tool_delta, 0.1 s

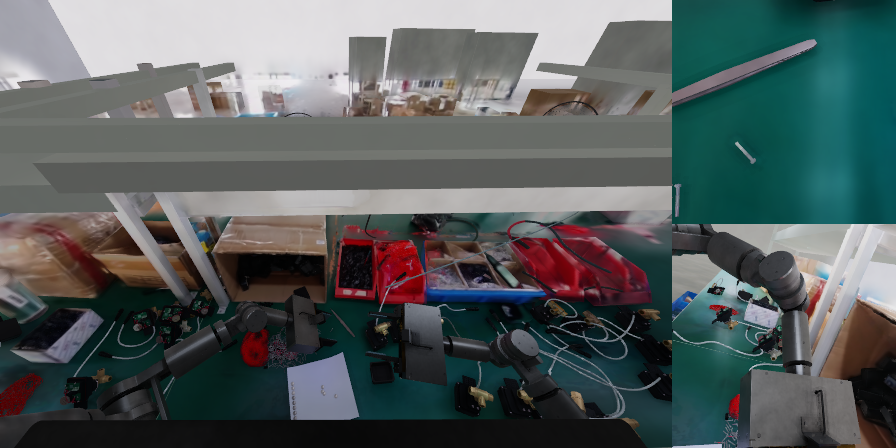R 85 517 250, -99 -9 12, 14 -32 94, 74. L -23 729 368, 74 65 17, 21 1 -98, 81. Base. Camera 787, 0 62 78, 100 0 0

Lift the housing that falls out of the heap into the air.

R500500500500500500501 L460413459510493490501 B500500500
